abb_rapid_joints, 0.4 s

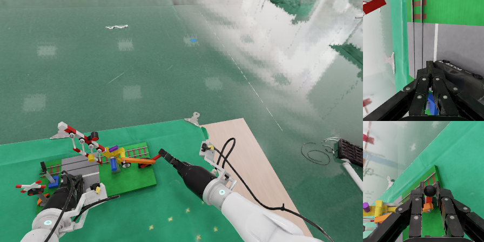R joints 48 -59 -52 55 16 -11 -4, 600 -142 92, 82 39 -42, -12 -61 -79, 18. L joints -68 72 97 -67 14 -47 71, 595 145 40, 77 -5 -64, -64 -4 -76, 0. Camera 231 -48 742, 59 -23 -77, -24 -97 9
T_ROB_R: MoveAbsJ [48.1,-59.4,-52.2,54.8,15.6,-11.0,-4.2], vmax, fine, tool0;
T_ROB_R: g_MoveTo 17.7;
T_ROB_L: MoveAbsJ [-68.3,71.5,96.8,-67.0,13.5,-47.2,71.4], vmax, fine, tool0;
T_ROB_L: g_MoveTo 0.0;

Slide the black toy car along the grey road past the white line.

T_ROB_R: g_MoveTo 11.5;
T_ROB_L: MoveAbsJ [-73.8,68.5,93.5,-76.4,-0.1,-51.7,72.5], vmax, fine, tool0;
